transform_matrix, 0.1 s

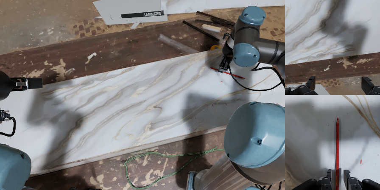R 558 -362 137, -1 0 -100, -90 44 1, 27. L 377 360 422, 49 -1 -87, 2 100 0, 88. Camera 76 25 934, 42 -1 -91, -7 -100 -2
right matrix: -0.444 -0.896 -0.007 0.558 -0.896 0.444 -0.001 -0.362 0.004 0.006 -1.000 0.137; gripper: 0.027
left matrix: -0.870 0.024 0.493 0.377 0.019 1.000 -0.015 0.360 -0.493 -0.004 -0.870 0.422; gripper: 0.088

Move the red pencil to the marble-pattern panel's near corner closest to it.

right matrix: -0.445 -0.896 -0.008 0.553 -0.896 0.445 0.000 -0.372 0.003 0.007 -1.000 0.133; gripper: 0.024
